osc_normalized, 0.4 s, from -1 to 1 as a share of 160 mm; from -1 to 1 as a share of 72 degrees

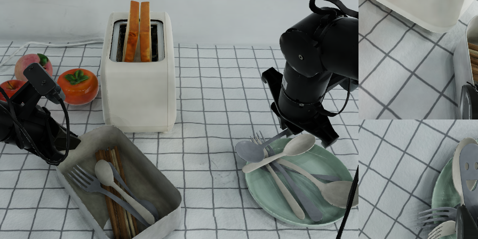R 452 -167 94, 32 -14 -93, -83 -52 -21, 10. L 452 199 56, 41 -53 -74, -79 -62 1, 2. Camera 12 30 520, 73 -2 -68, -1 -100 2

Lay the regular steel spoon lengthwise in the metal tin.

[-0.097, -0.010, 0.055, -0.083, -0.002, 0.439, 1.00, 0.000, 0.000, 0.000, 0.000, 0.000, 0.000, 1.00]
